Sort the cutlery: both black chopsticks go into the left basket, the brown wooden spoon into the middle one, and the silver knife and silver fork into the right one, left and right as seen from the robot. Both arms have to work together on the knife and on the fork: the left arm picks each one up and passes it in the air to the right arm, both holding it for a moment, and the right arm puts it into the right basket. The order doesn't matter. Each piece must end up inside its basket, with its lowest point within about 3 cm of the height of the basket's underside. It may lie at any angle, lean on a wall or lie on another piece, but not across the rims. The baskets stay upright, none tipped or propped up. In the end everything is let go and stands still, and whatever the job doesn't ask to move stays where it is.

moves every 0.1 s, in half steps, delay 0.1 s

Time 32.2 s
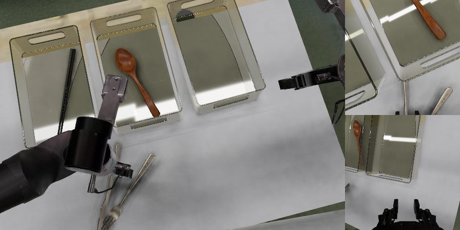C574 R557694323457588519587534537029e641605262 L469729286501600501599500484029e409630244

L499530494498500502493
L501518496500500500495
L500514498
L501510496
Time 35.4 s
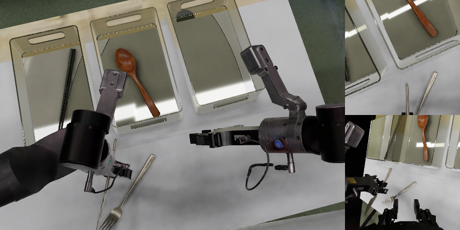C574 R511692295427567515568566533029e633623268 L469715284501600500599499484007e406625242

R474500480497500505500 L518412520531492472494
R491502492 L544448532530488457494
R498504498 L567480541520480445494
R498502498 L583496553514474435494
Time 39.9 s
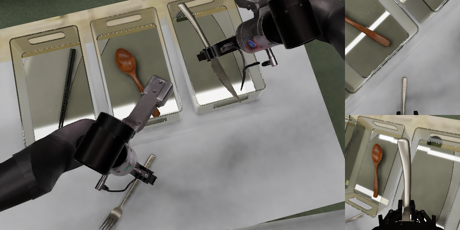C574 R519702345459589521581525553013e611629288 L483720283509600500586492450025e411628248

R509586543511494476490 L494516490501512515500
R502596517511494480490 L501506496e506484520
R502592502508496483490 Le500478518
R499580494505498487490
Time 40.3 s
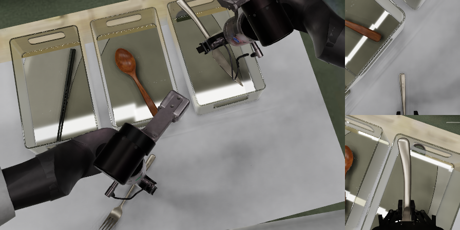C574 R521717355473592528582506558013e601632292 L482723281500600499583500444025e414629252

R498556498504498493490
R498544498501498494490
R502522500
R498508500e495512493 Le501490506
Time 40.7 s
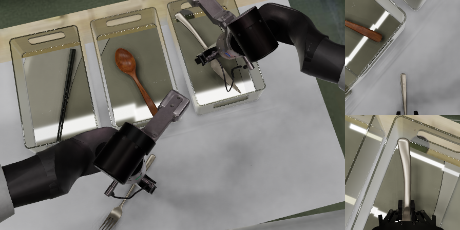C574 R521728354478593530581500559013e596635292 L482723281500600500583500444025e415627253

Re499508494 Le499490506
hold
hold
hold
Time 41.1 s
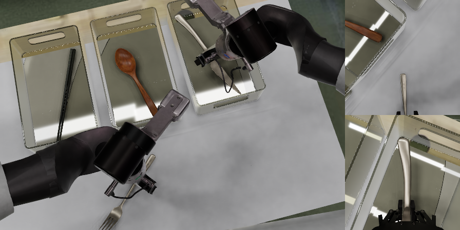C574 R521729354478593530581500559013e595637292 L482723281500600500583500444025e415627254

L505516507500498500500
L507532514500496500500
L506544511
L505548507500498500500
L502540500
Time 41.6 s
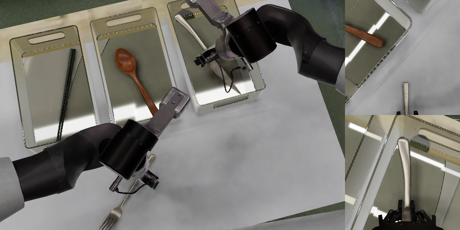C574 R521729354478593530581500559013e595637292 L483729284500600501584500445025e417629255

L501528496
L500518498
L500512498
L501510496498498500487e504494509
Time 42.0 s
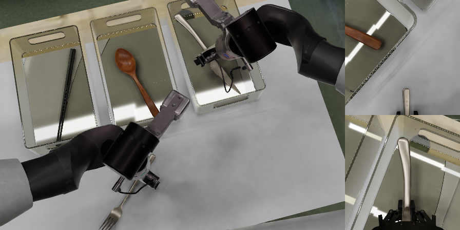C574 R521729354478593530581500559013e595637292 L483734285500600500584500446025e419631256

L501510496498498500487e504494509
L498506498500500500491
L500504498
R502500500500500500514 L501502496500500500487
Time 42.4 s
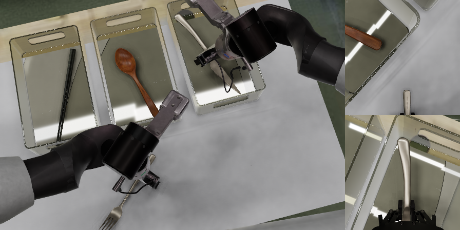C574 R521729354478593530581500559013e595636292 L483735285500600500584500446012e420631257

R500500500500500500512 L501502496500500500488
R500476498496502507510 L501500496498500500490
R500454498493504515500 L501500496498500500490
R500424482487508524500 L501474496498492489490
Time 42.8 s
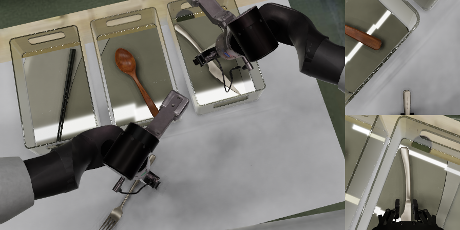C574 R520726353475593528581505558024e597636291 L483735284500600500584500446010e419630256

R494406460483510533500 L502448498496484479490
R486416421484508535507 L508414520498470463490
R485440390485508532507 L519394535499458449490
R478458366483508529505e570516431 L527398557502450443490
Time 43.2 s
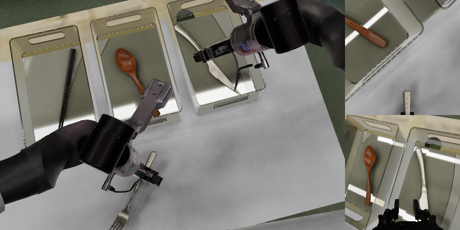C574 R517709342455587521581530550028e610633286 L486723285521598498590480460010e411626250

R476462364485508530500e563516428 L533412566504446442490
R475466360485508532500 L537424567508446444490
R477468360483508529500 L536430563511448447490
R480468367484508527500 L531446546508460461490
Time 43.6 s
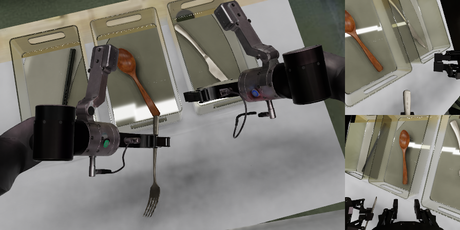C574 R511700317437576516575552541031e623635273 L494705299557580518582444492010e403622238

R478468373486508528500 L520464529506470473490
R485478401489504520500 L512482513503486486490e498516479
R492488425491502512500 Le501512486
R498496461497502505500e509504477
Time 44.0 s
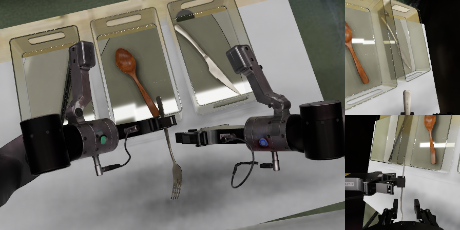C574 R506693296426565514566568533031e630633264 L498698305565569532572431503010e401624233

R502502482e503506484
R501504496
R501502496
hold
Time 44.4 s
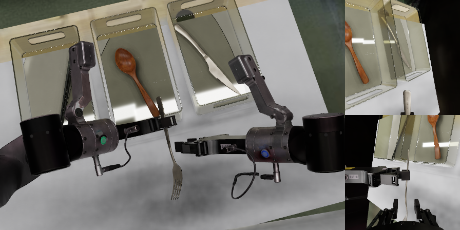C574 R506693292424564514565569531031e630634262 L498698304565569531572431503010e401625232

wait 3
R489514502
R474524505
R460534504
R456536505
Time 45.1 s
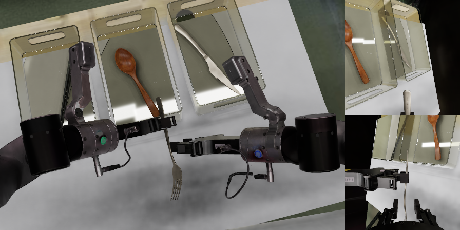C574 R503696293425564514565569532031e628637262 L498698304565569531572431503010e401625232

R463530502
R473522502
R485512501498498500469
R494504499498498500469
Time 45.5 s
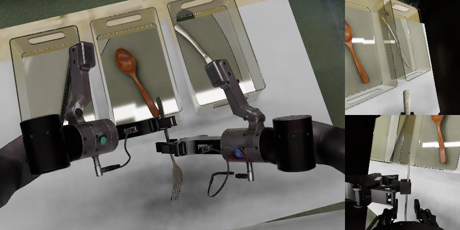C574 R497701294425564514565569532025e622643263 L498698304565569531572431503010e401625232

R498500498500500500480
hold
hold
hold
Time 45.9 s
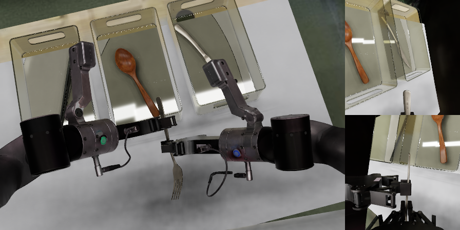C574 R496701294425565513565569532004e621643264 L498698304565569531572431503010e401625232

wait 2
L500500500500500500522
L500500500500500500522
R525500509 L485488493500500500519
R551500521 L470474487500500500505
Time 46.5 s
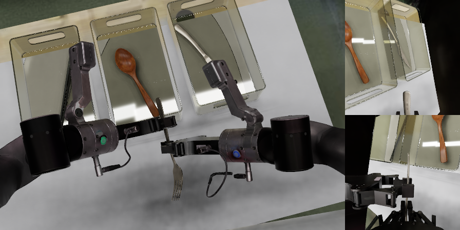C574 R497701294425564513565569532004e622643264 L498698304565569531572431503028e401624231

R569506568505504485496 L430468485502498509500
R569508605508504473496 L399470482502496517500
R557500645513506466496 L375484481503494525500
R547500660514508462496 L370492484504492528500
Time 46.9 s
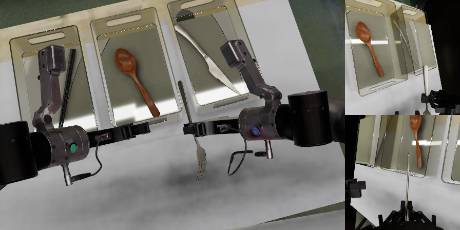C574 R510704307434574515574559533004e624638267 L482694300559574532578437504031e396616222

R535494661514506462496e438514560 L366498483504492529500
R535494661512506462496e427512564 L366500483502494529500
R531500650510508465496 L374500485502494527500
R530506637510508465496 L384498487503494525500
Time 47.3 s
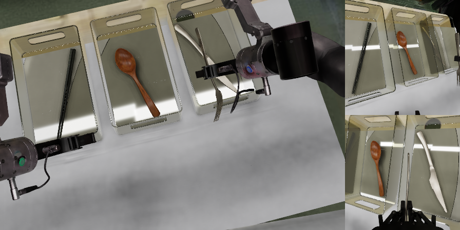C574 R519706337459588524589532533004e613639278 L456694296541584536589454507031e393607210

R519544590507508467496 L414498490502496519500
R507576551506508471496 L438496495501496513500
R499590514501504476496 L470496498501498506500
R499584504500504480496 L489496502
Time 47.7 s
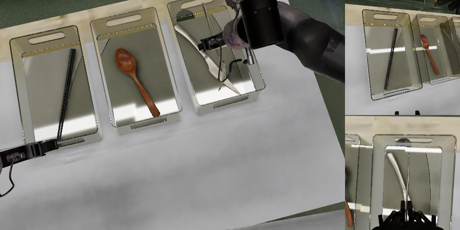C574 R523716353481593530595509530004e599641287 L440694293529588537593465509031e393602203

R498562500501504486496e454526494
R498546498500502490496e465522492
R497524497
R498508500
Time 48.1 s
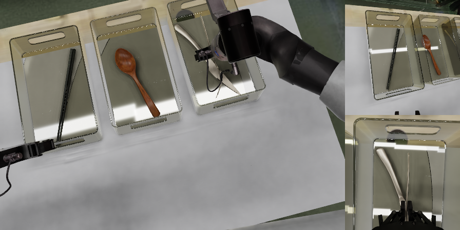C574 R523728354491595531596500528004e590645286 L439694293529588537593466509031e393602203

hold
hold
hold
R500500500500502500521
R500500500500500500521
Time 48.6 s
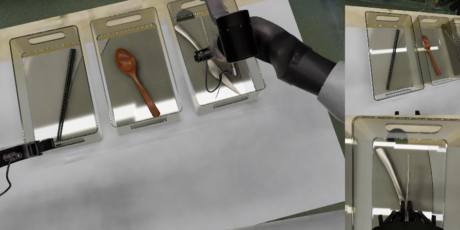C574 R523728353491595531596500528006e590645286 L439694294529588537593466509031e393602203

R500474498500500502517
R501448494
R504406493
R505380487
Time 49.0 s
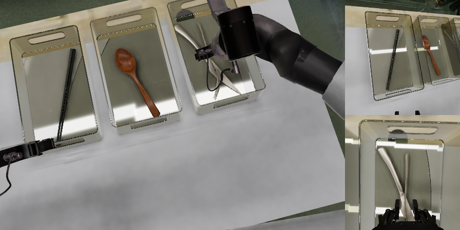C574 R524722352492595530596500528024e592644286 L439694294529588537593466509031e393602203

R501390494504500501506
R500418498504500501506
R500458498
R501484504
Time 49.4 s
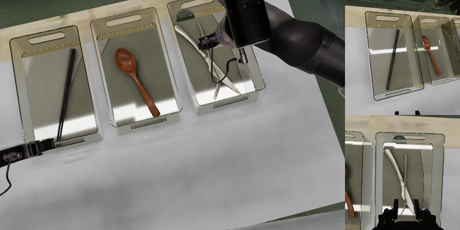C574 R524704350491595531596500528029e596642287 L439694294529588537593466509031e393602203

hold
hold
hold
hold
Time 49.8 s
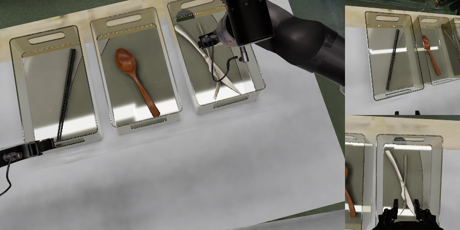C574 R524703350491595531596500528029e597641287 L439694294529588537593466509031e393602203

hold
hold
hold
hold
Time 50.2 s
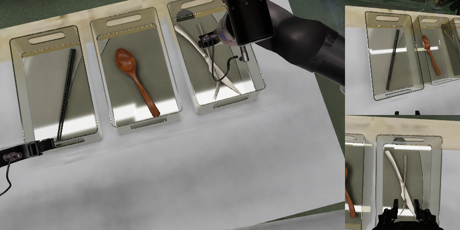C574 R524703350491595531596500528029e597641287 L439694294529588537593466509031e393602203

hold
hold
hold
hold
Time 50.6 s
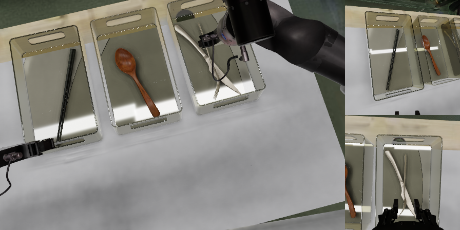C574 R524703350491595531596500527029e597641287 L439694294529588537593466509031e393602203

done
